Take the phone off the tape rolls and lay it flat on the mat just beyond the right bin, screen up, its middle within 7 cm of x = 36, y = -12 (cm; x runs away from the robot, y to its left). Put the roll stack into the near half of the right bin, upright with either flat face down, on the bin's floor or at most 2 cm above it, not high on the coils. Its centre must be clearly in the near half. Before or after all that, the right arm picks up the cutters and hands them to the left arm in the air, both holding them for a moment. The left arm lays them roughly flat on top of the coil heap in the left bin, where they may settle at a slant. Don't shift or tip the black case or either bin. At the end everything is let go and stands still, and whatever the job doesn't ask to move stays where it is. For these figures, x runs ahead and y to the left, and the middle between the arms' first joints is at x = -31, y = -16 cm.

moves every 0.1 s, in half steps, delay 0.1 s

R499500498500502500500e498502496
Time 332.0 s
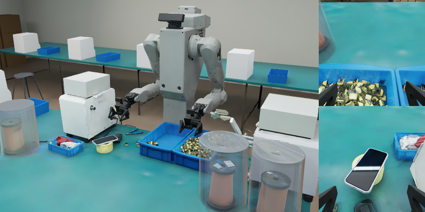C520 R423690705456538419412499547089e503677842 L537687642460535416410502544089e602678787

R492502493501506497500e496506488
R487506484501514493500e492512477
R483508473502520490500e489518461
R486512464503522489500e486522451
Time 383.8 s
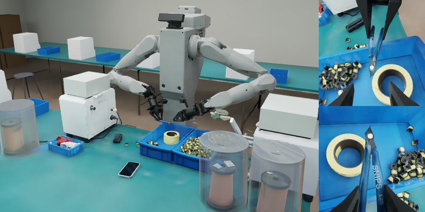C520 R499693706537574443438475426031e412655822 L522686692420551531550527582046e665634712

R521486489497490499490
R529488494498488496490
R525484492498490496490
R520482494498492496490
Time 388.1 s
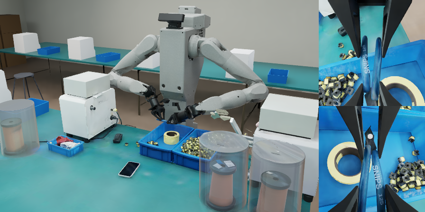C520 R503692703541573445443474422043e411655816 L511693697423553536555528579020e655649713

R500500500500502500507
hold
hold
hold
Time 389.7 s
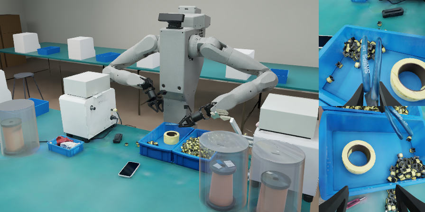C520 R499681713543573446443475421059e404646823 L527690678413549500509515598020e670632720

R497504499 L548502471513462500490
R501504502 L555504471514464502490
L560506469513466500490
L547508478511476499490
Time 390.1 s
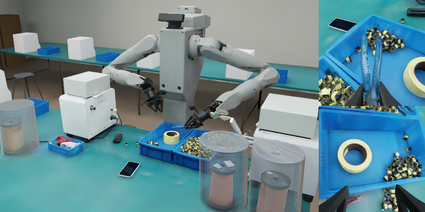C520 R497680711541573445443474422059e404645823 L536689669415549481484509598020e674628727

L550508483509482500490
Re490490494 L556504478507484501490
Re489490492 L570508470507482501490
R497496499 L546512485504488500490e500518561
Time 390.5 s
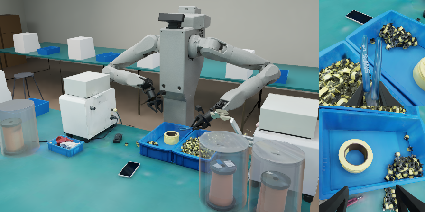C520 R498681712542573446443474422059e403645823 L548688662419550470467504594020e677624734

R496496497 L544518489504490500490e491534570
L544518481505488502490
L545516479505488502490
L537514481502492499490e485528546
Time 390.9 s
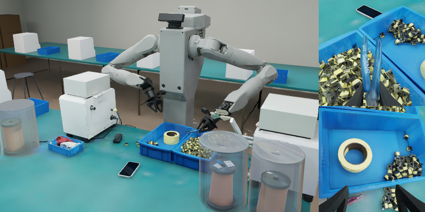C520 R497680711541573445443474422059e403644822 L555690659420550466461500592020e677627744

L520516492e478542550
L511518494
L508520494501496502490
Re491490491 L508518494e482528523
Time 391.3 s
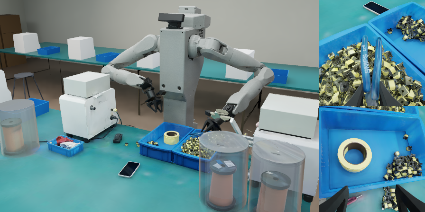C520 R497680711541573445443474422059e402644822 L561694656422551463457500590020e674633752

Re491490491 L505512493e478534527
R496498497 L503506492
R497498495 L503512496
R504502503 L502512499500498500490e484522517
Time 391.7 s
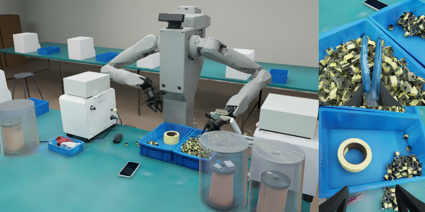C520 R497680711541573445443474422059e401643821 L562697655422551463457499590020e671638756

L501510497e482526521
L499504498
hold
hold
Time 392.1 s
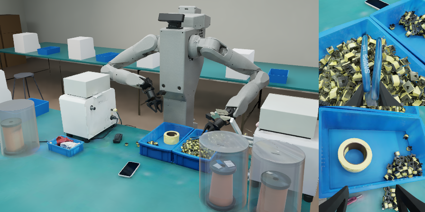C520 R497681712541573445443474422059e401643821 L562699655422551462456499590020e669641758

hold
hold
hold
L500500500500500500533
L500500500500500500533
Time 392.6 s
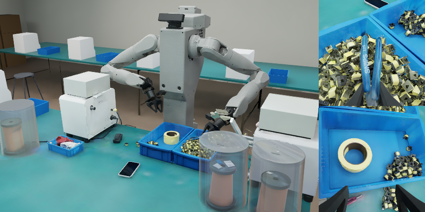C520 R497680711541573445443474422059e401643821 L562699655423551463456499590020e669641758

L500500500500500500528
L500500500500500500508
hold
hold
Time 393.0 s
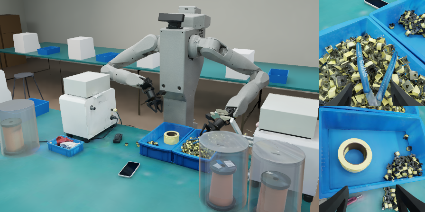C520 R497680711541573445443474422059e401643821 L562699655423551463456499590051e669640758

hold
L512472505
L521442510
L525432514e497492551
L517444525e483510563
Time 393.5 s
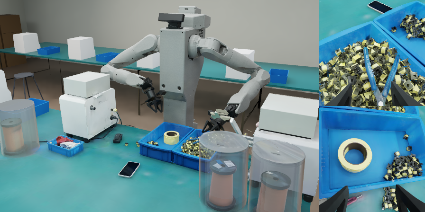C520 R497680711541573445443474422059e401643821 L566691654423551462456501590051e670638760

L512470514
L502494512
L499506507
hold
